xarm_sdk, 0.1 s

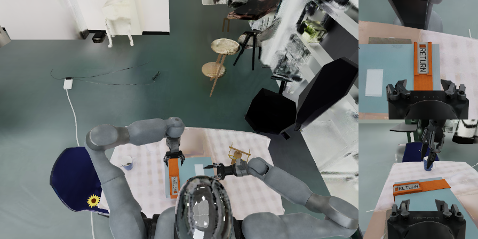R 338 -92 216, 9 86 -50, 99 -10 1, 59. L 370 85 227, -25 -3 -97, -11 99 0, 77. Camera -114 61 1258, 63 0 -78, 2 -100 1
right.set_servo_cartesian([337.9, -92.4, 216.4, 179.2, -60.2, 84.8])
right.set_gripper_position(491)
left.set_servo_cartesian([369.9, 85.5, 227.0, -180.0, -14.4, -173.7])
left.set_gripper_position(643)

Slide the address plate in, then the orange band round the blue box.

finish()
